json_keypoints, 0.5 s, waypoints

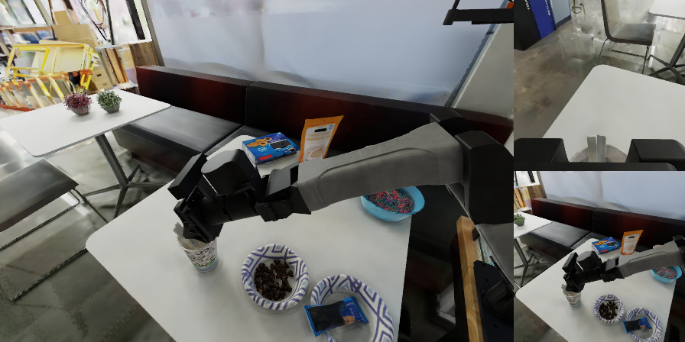R 593 245 123, 83 34 -45, 38 -93 0, 19. Camera 302 403 509, 45 -66 -60, -84 -55 -3
{"arm": {"points": [494.1, 204.3, 177.3, 586.0, 262.8, 123.4, 600.7, 226.6, 123.4]}}

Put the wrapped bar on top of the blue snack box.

{"arm": {"points": [482.4, 198.2, 208.3, 575.8, 258.5, 158.9, 591.2, 221.6, 159.0]}}
